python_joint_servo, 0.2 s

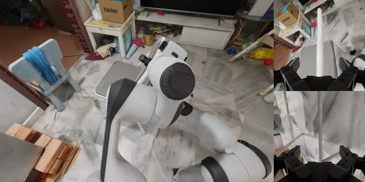R joints 12 -13 2 -142 56 134 -49, 460 -32 278, 12 64 -76, -31 -70 -64, 85. L joints 18 -39 -34 -91 -4 107 -29, 379 -1 797, 78 3 -62, -35 -80 -49, 85. Camera -33 60 1193, 58 3 -81, -2 -100 -5
right.servo_j([0.214, -0.225, 0.033, -2.485, 0.970, 2.337, -0.853])
right.gripper.move(0.085)
left.servo_j([0.308, -0.685, -0.587, -1.583, -0.068, 1.862, -0.500])
left.gripper.move(0.085)

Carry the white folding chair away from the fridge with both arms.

right.servo_j([0.212, -0.215, 0.032, -2.480, 0.970, 2.336, -0.856])
left.servo_j([0.311, -0.692, -0.591, -1.584, -0.062, 1.861, -0.505])
